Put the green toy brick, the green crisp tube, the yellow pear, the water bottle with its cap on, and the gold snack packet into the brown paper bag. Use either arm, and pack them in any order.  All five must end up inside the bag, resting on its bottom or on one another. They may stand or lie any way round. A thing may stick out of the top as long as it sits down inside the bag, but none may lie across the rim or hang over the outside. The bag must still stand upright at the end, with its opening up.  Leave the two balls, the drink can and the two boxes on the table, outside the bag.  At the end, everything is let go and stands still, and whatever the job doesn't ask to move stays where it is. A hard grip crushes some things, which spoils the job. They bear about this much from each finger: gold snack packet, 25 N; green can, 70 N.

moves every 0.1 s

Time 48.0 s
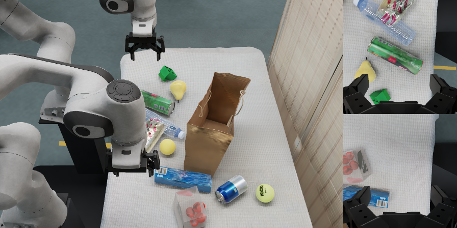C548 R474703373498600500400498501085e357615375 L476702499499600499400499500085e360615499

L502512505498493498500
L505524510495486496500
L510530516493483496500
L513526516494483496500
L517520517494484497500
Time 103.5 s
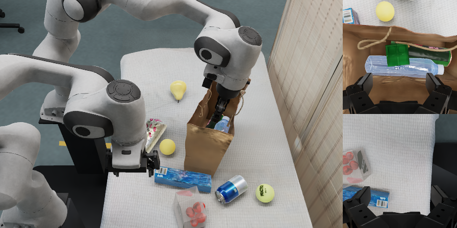C548 R474703373498600500400498501085e357615375 L541710439486599506534500594074e442625483

L501476499500499501500
L501479500500497500500
L500469504501490499500
L498459509502484499500
L494456519502482499500
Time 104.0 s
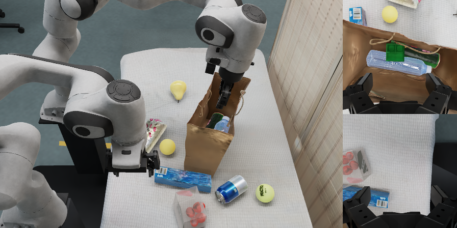C548 R474703373498600500400498501085e357615375 L541692442487599506517497598074e439622484

L491464526501482498500
L488481531501484498500
L486490532501486499500
L489496524500490499500
L490500524500489498500
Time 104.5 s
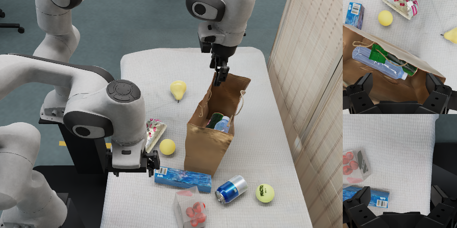C548 R474703373498600500400498501085e357615375 L536684456488599505492494600074e430616489

L487502529501487498500
L487504527501489499500
L488506526500489499500
L489509526500487498500
L489510526500489498500
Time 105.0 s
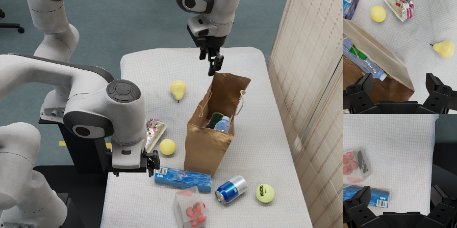C548 R474703373498600500400498501085e357615375 L531686471490599504469493595074e421612493

L488510526500489498500
L487513525500487499500
L489514524500489499500
L489514524500489499500
L489515523501487498500
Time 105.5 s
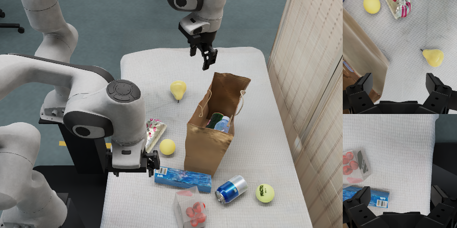C548 R474703373498600500400498501085e357615375 L525693485491600503447493584074e413609497

L489515523501489498500
L489517523500489498500
L489518523500487499500
L490518522500489499500
L491518521500489498500
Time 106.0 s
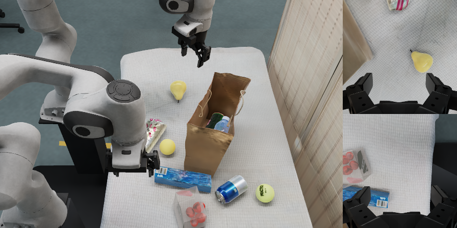C548 R474703373498600500400498501085e357615375 L520702498493600502429494570074e408608499

L490519520501487498500
L490520521501489499500
L491521520500489499500
L492522519500487498500
L491521518500489498500
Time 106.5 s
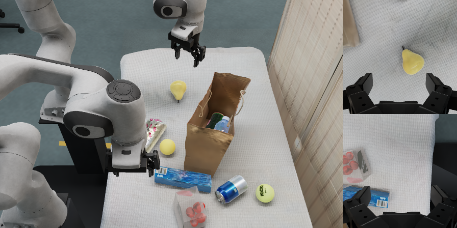C548 R474703373498600500400498501085e357615375 L515713509495600502415495552074e406608501

L491523517500489498500
L492524517500487499500
L493524517500489499500
L494526516500489499500
L495527514500487498500
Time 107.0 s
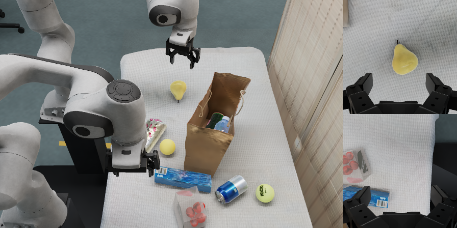C548 R474703373498600500400498501085e357615375 L511726518497600501405497531074e408609502

L494526513500489499500
L496528510499489499500
L497525507499488499500
L497525508500490498500
L498517505500494499500
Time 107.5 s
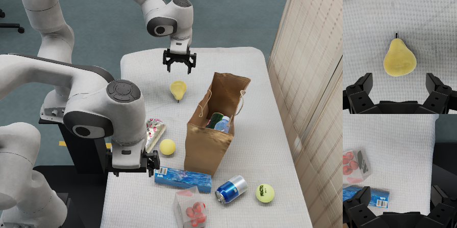C548 R474703373498600500400498501085e357615375 L509739523499600501401499512074e414610503

L499512502500495499500
L500511501499494500500
L500513501500495500500
L500511501500496500500
L500508501500497499500
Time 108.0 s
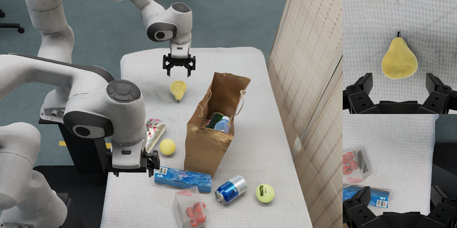C548 R474703373498600500400498501085e357615375 L509744523499600500400499504074e418611503

L499507500500498499500
L499507501499497500500
L500507501499497500500
L501506501500498500500
L501503500
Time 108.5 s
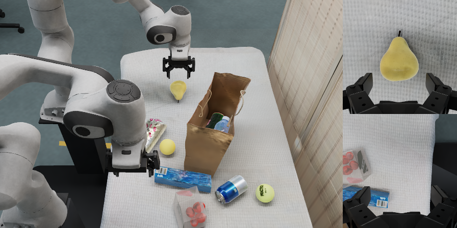C548 R474703373498600500400498501085e357615375 L508748524500600500400500500074e420612504

hold
hold
hold
L500513499500499500511
L500524499500498500511
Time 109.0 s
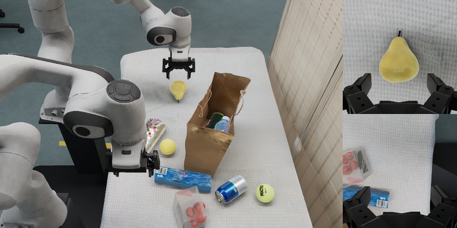C548 R474703373498600500400498501085e357615375 L508751524499600500400499499081e422612504

L500522499500498500507
L501516499
L501512499
L501517500
L501516500499499499500
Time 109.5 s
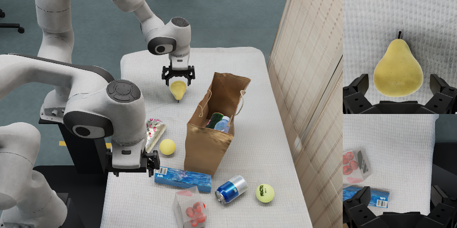C548 R474703373498600500400498501085e357615375 L508760524500600501400500497085e429616504

L502509500
L500507500
L500508500
L500508500
L501507500
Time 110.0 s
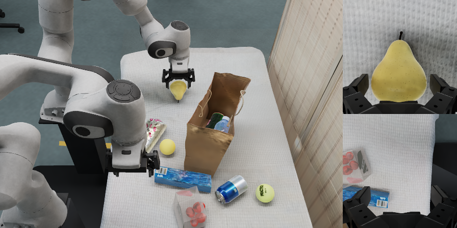C548 R474703373498600500400498501085e357615375 L508764523500600500400500496085e432617504

L501507500
L501505500
L500502500
hold
hold
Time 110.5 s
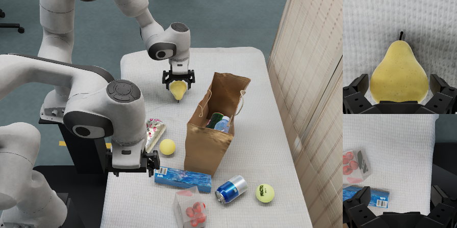C548 R474703373498600500400498501085e357615375 L509766523500600500400500496085e434618504

L500500500500500500460
L500499500500500500460
L500499500500500500464
L500499500500500500473
L499489500500501501476
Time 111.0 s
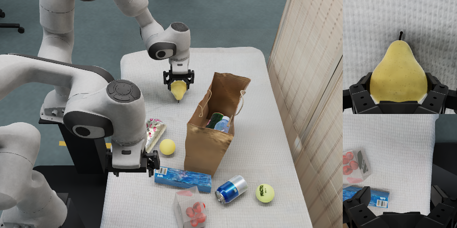C548 R474703373498600500400498501085e357615375 L509765523500600500400500496069e432617504

L500477500500501501476
L501462499500508500476
L502457497500516500490
L502458494500518501490
L503458493500518501490
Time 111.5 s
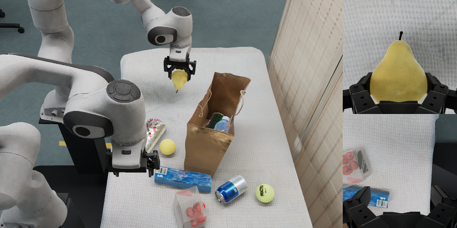C548 R474703373498600500400498501085e357615375 L510746522500600500402500519069e419612503

L506459491500518501490
L506459490500518501490
L508460487501518501490
L509461485501518501490
L510462483500518501490
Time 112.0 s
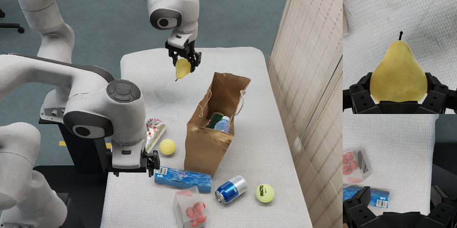C548 R474703373498600500400498501085e357615375 L514725515499600501414499552069e409609501

L511463483499518501490
L512464481500518501490
L513466478500518501490
L514468477500518501490
L515468477500518502490
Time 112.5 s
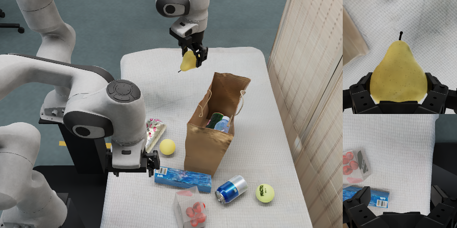C548 R474703373498600500400498501085e357615375 L520708505499600501435498576069e407608500

L517470475500518502490
L519472473499518501490
L519475472499518501490
L518476472499518501490
L518479471500516501490
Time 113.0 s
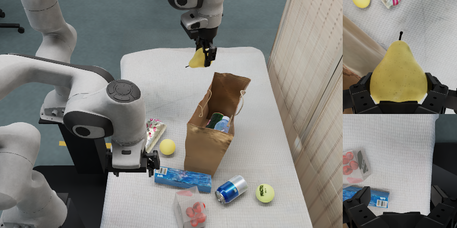C548 R474703373498600500400498501085e357615375 L530693489497600501467498595069e414610497

L518482473500515501490
L513488482500511501490
L514489481500511501490
L515488477500514501490
L514489478500511501490
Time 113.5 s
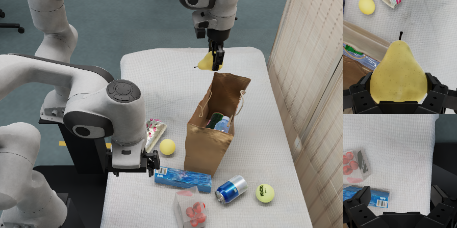C548 R474703373498600500400498501085e357615375 L537687478497600501490499599069e421612495

L515492478500511501490
L516493477500514501490
L515494477500511501490
L515497477500511501490
L516500477500514500490
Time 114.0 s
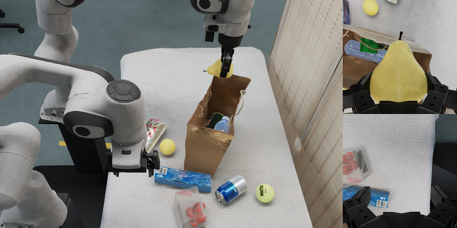C548 R474703373498600500400498501085e357615375 L546684465496600501514500599069e431617491

L514500477500511501490
L513508478500511501490
L514514480500514501490
L511513483500510500490
L505520490501504500490
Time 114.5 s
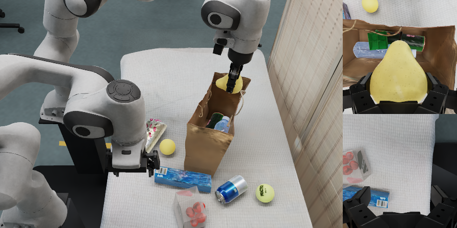C548 R474703373498600500400498501085e357615375 L552690454494600501534501594069e440623488

L500526499
L499529499
L498530499
L496529501
L495535502
